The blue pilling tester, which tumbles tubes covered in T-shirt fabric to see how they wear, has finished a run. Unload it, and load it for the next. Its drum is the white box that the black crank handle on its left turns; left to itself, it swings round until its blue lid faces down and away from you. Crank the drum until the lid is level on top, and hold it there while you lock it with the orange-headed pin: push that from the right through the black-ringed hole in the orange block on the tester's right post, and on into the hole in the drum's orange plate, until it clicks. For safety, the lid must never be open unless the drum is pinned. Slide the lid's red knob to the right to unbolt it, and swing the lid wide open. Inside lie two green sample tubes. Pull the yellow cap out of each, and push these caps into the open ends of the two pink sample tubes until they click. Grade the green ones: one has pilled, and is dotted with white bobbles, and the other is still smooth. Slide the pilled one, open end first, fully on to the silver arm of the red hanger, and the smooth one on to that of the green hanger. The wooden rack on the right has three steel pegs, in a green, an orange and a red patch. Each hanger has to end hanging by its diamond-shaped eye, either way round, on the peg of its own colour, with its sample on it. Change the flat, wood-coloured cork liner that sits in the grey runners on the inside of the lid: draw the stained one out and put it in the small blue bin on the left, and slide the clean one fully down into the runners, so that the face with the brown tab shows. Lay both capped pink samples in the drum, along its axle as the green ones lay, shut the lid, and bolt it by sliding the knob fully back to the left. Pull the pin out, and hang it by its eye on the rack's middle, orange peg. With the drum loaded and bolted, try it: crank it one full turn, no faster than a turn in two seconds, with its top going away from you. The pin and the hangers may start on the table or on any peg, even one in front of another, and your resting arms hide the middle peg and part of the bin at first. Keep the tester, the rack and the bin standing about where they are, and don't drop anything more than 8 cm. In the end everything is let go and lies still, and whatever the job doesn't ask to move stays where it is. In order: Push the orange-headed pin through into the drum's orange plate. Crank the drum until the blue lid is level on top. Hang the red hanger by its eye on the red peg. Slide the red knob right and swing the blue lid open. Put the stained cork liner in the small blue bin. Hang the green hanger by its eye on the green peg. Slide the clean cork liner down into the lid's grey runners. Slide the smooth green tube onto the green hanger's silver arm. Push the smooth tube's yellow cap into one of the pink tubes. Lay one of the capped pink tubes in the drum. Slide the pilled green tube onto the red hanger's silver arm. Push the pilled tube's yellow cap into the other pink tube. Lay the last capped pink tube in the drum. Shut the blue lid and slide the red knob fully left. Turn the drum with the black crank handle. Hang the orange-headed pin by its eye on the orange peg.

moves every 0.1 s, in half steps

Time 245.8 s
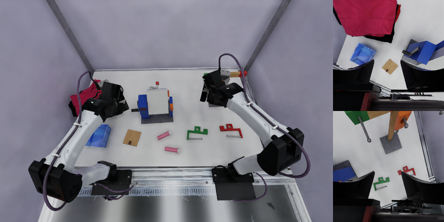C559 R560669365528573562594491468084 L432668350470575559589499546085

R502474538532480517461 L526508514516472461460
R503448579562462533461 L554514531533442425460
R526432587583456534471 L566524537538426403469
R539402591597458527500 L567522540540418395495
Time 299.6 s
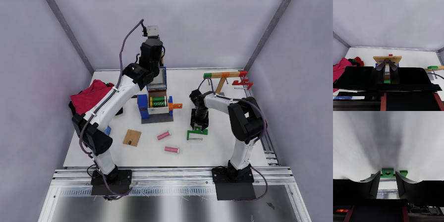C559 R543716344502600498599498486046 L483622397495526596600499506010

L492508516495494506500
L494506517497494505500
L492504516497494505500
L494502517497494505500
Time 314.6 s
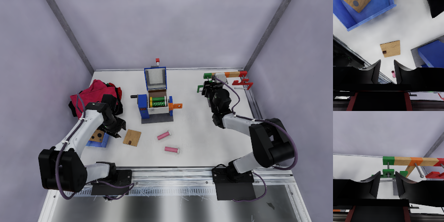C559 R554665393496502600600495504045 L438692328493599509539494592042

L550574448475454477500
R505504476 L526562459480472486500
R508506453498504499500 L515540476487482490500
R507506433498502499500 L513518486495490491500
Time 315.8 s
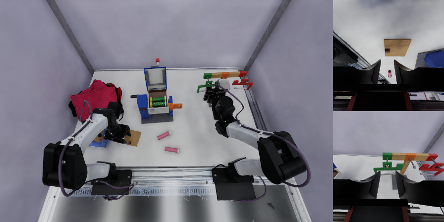C559 R556663382497500600600496503046 L443701323500600500523500597042

R500518491
R502504496
R501496498
R498494499
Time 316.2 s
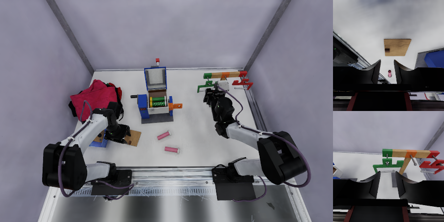C559 R556665382498502600600495503046 L443701323500600500523500597042

R498496499
hold
hold
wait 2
L503520508503500499500
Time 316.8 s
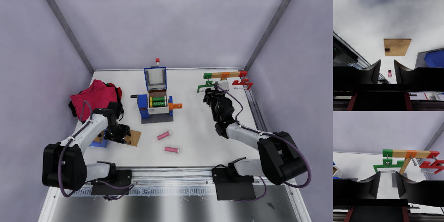C559 R556665381497502600600495503046 L443701323500600500523500597042

L506536516507502499500
L507538519507502499500
L505538522507500499500
L505536522507500499500
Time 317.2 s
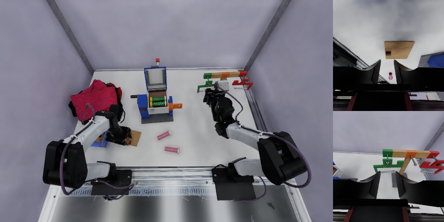C559 R556665381497502600600495503046 L443706322500600500524500597042

L505536518
L504528515
L502522514
L501518512503500499500
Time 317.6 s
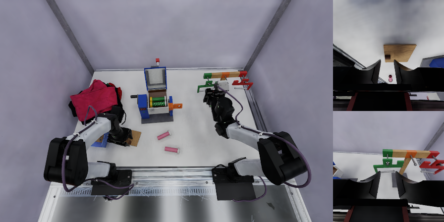C559 R556665381497502600600495503046 L444710322500600501524499597042

L502522505
L501522503498500499500
L499522502
L500518504498500499500
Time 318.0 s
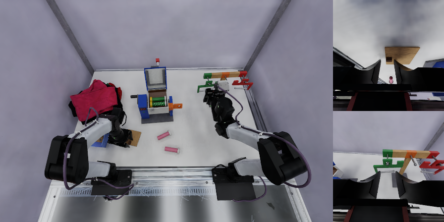C559 R556665381497502600600495503046 L443712321500600499524501597042

L499512506
L500508509
L500506509
L500506509
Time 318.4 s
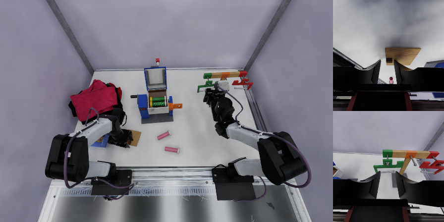C559 R556665381497501600600495503046 L443713321500600498524501597042

L500506509
L501504507
L500502504
L502502505
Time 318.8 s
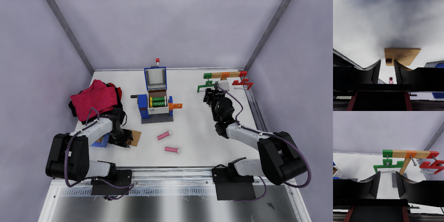C559 R556665381497501600600495503046 L443713322500600498524502597042

L502502505502500501460
L502502505502500501460
L497470488493500501473
L494440471486500502484
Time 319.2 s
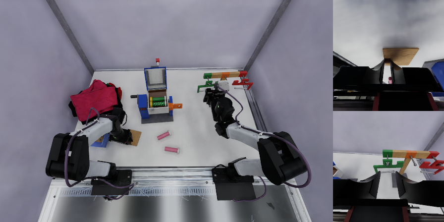C559 R556665381497501600600495503046 L444713322501600499524501597017

L491414481497516507484
L494396495508532510484
L491394500522562519490
L490400498529586529490
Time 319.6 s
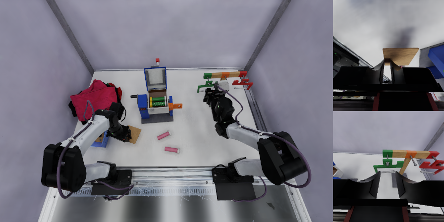C559 R556665381497501600600495503046 L445700323498600505539496592017

L490404502533600537490
L490402511536604541490
L492398527537602548490
L494396537540602552490
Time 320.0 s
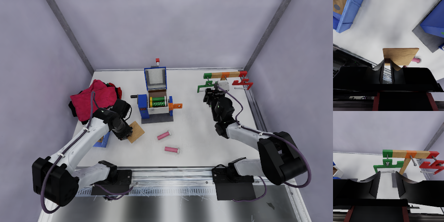C559 R556665381497501600600495503046 L447687324491596525579492560017

L497392545542600557490
L498388552543598560490
L504380563545594565490
L509374575548590568490
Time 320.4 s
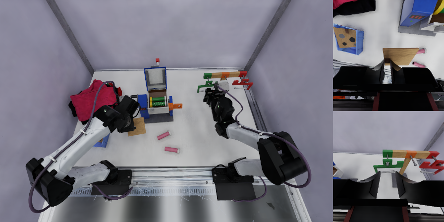C559 R556665381497501600600495503046 L451674330488587548599507513017

L519368588551586572490
L527366598553584575490
L538356612557578577490
L547346623561574579490
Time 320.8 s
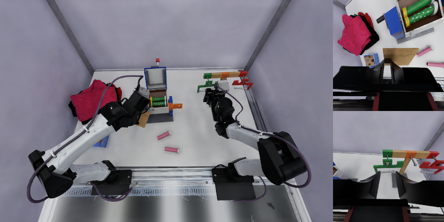C559 R556665381497501600600495503046 L458660342488571569588540474017

L554338631562566580490
L558332632562560580490
L560332633561552579490
L560332631559544578490
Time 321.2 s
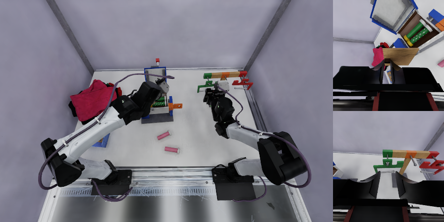C559 R556665381497501600600495503046 L467645360491551586555574461017

L560336631556534574490
L559340629554528574490
L558348628550518563490
L555354624548512553490
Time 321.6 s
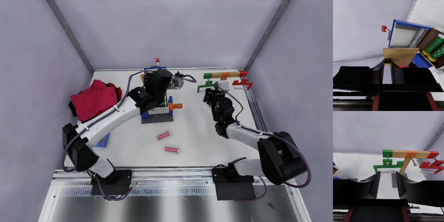C559 R556665381497501600600495503046 L480633379494533594516594469017

L538376614541506535490
L522400600536502521490
L498436576526498510490
L487460562519496502490
